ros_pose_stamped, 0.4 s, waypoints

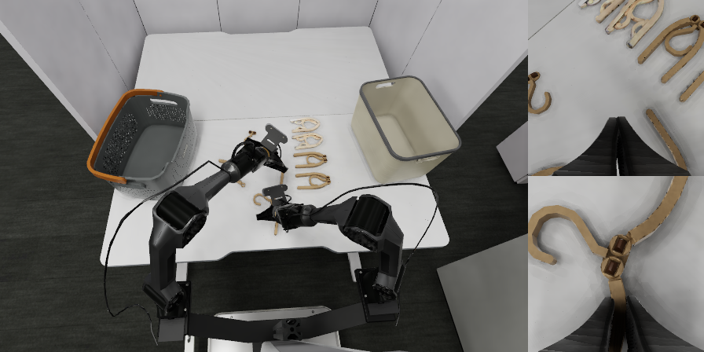R 274 -26 18, 45 9 -89, 18 -98 -1, 10. L 423 -17 158, 54 -31 -78, -67 -72 -18, 0. Camera -117 46 993, 48 -3 -88, -6 -100 0
right_pose: {position: {x: 0.2739, y: -0.0257, z: 0.0181}, orientation: {x: -0.967, y: -0.087, z: -0.237, w: 0.025}}
right_gripper: {position: 0.0101}
left_pose: {position: {x: 0.4230, y: -0.0171, z: 0.1576}, orientation: {x: 0.868, y: -0.370, z: 0.330, w: 0.039}}
left_gripper: {position: 0.0000}

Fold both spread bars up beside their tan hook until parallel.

right_pose: {position: {x: 0.2738, y: -0.0257, z: 0.0179}, orientation: {x: -0.967, y: -0.087, z: -0.237, w: 0.025}}
right_gripper: {position: 0.0000}
left_pose: {position: {x: 0.4195, y: -0.0492, z: 0.1116}, orientation: {x: 0.899, y: -0.376, z: 0.222, w: 0.036}}
